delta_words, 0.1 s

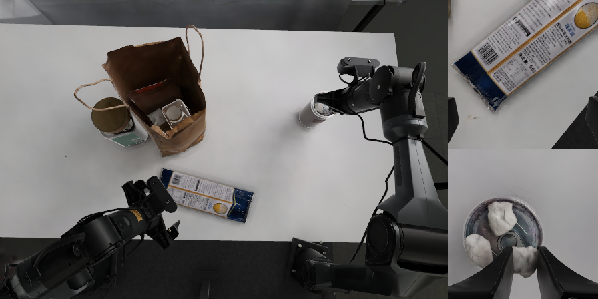R 308 603 220, 2 99 16, 100 -1 -9, 19. L -136 609 -36, 24 96 16, 60 -1 -80, 99. Camera 747, 2 99 17, 100 -2 0

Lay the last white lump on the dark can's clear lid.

R left 2 down 8 away 4 ccw 1 close 5 L right 0 open 1
